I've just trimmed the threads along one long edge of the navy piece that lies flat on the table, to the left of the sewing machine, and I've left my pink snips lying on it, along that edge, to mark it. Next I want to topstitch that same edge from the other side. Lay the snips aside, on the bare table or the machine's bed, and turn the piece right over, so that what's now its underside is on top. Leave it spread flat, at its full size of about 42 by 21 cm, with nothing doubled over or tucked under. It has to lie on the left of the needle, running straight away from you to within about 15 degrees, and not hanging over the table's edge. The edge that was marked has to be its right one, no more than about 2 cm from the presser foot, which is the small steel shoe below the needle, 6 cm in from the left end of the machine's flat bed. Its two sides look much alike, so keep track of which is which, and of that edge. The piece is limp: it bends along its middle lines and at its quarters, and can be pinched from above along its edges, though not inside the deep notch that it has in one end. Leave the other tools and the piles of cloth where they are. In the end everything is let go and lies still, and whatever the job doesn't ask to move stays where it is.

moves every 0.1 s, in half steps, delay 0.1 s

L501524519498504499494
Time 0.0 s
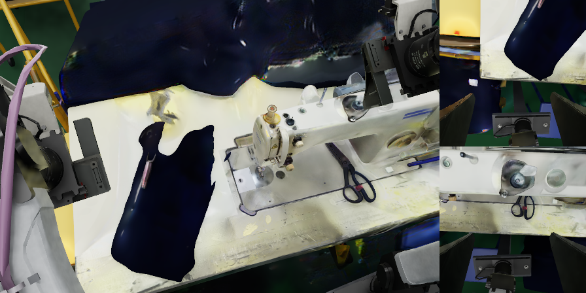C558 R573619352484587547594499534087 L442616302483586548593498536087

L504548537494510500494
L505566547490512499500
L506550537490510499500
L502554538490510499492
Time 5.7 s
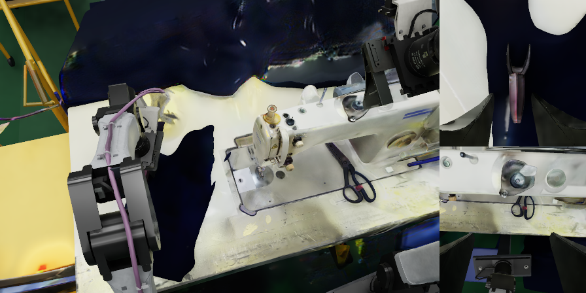C558 R573619352485587547594499534087 L450692353503597525600499491043

L506524481496496499500
L506524479496496499500
L504522478494496498500
L507522477492496498500
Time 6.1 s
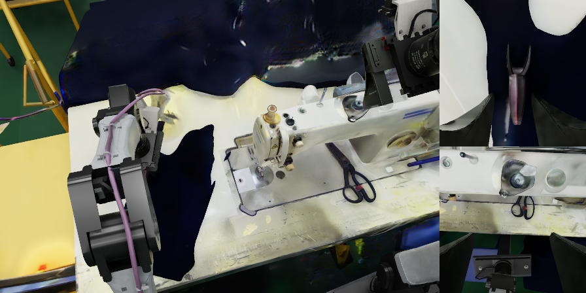C558 R573619352485587547594499534087 L450692353503596527600500491043

L506522479492496498500
L506520479492496498500
L506520479492496498500
L506522479492496498500
L506522479492496498500
L506508485492496498489
L509496492492496498489
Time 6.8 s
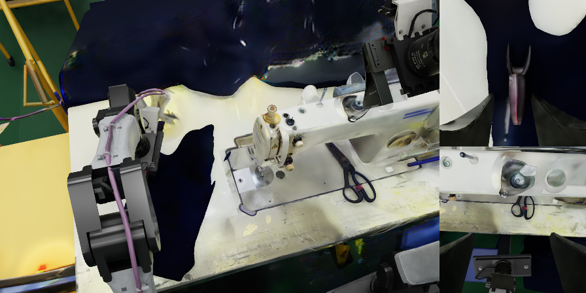C558 R573619352485587547594499534087 L450692353503596527600500491039

L507498491494496498462
L502502494496494499468
L500502492496494499485
L500502492496496499485
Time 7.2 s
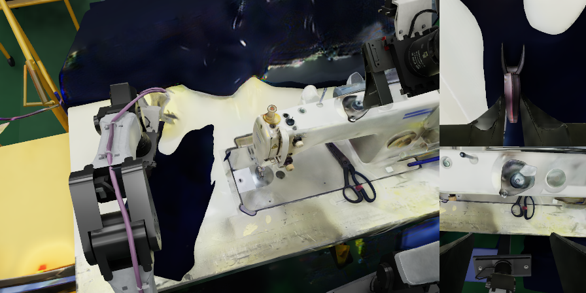C558 R573619352485587547594499534087 L450692353503597525600499491016

L502502492496496499485
L502502492
L500502494
L501502496
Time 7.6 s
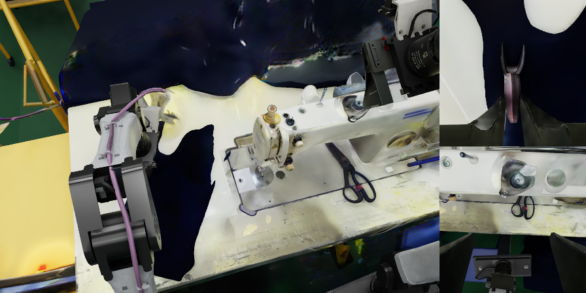C558 R573619352485587547594499534087 L451692352503597525600499492016

hold
hold
L500456500
L499410502
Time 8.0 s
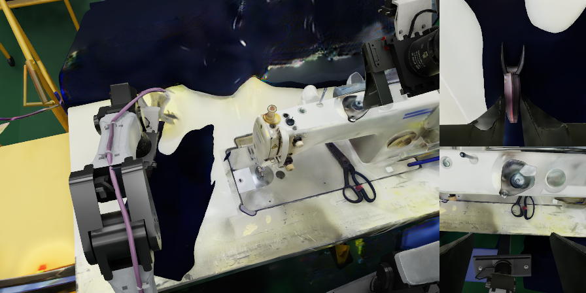C558 R573619352485587547594499534087 L451692351503597523600498493016

L492396498506490502490
L488402490512480501490
L484428462510466503490
L481438449512458503490
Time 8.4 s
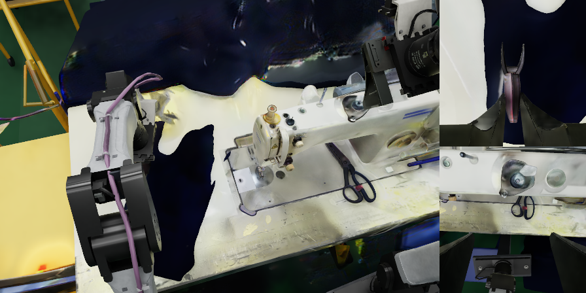C558 R573619352485587547594499534087 L451681349503598519600497500016

L476456433510450503490
L470472423508444502490
L471480419505442504490
L473482419505442504490
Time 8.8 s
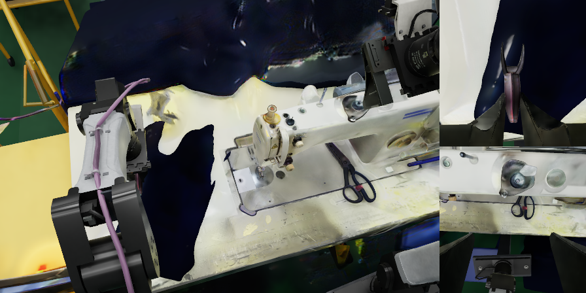C558 R573619352485587547594499534087 L449678339497598521598498521016

L473480421505444504490
L471480421507442504490
L471484421507442504490
L473484421507442504490
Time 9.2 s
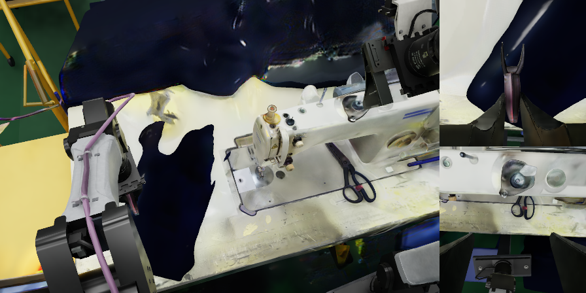C558 R573619352485587547594499534087 L446677324490598518587500550016

L475486422505444504490
L475488422505444504490
L473490421507444504490
L473492419507442504490
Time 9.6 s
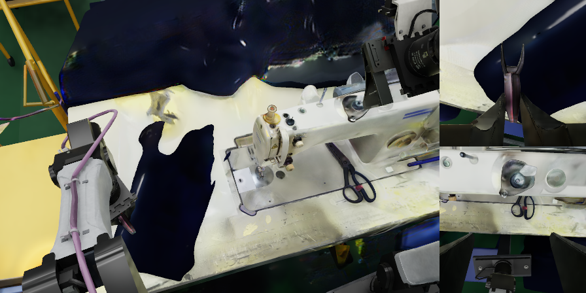C558 R573619352485587547594499534087 L444677312485598514570500571016

L475492420505442506490
L477494421505444506490
L478496419503444505490
L479498415503444505490
